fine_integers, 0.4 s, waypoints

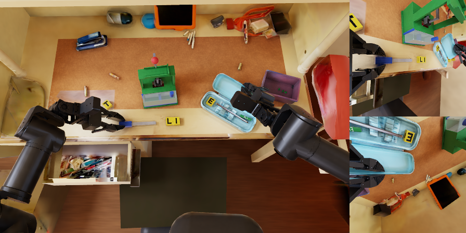R 570 -217 80, 76 14 -64, 62 -43 65, 5. L 458 257 21, 2 -72 -69, -100 -3 1, 20. Camera 150 58 974, 33 -1 -94, -2 -100 0
56976,-21693,8042,21296,14324,11090,550,45782,25691,2051,17821,-17188,7519,1982

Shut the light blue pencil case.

54621,-19956,9427,17403,13444,11746,0,45969,25695,2154,17846,-17214,7541,0
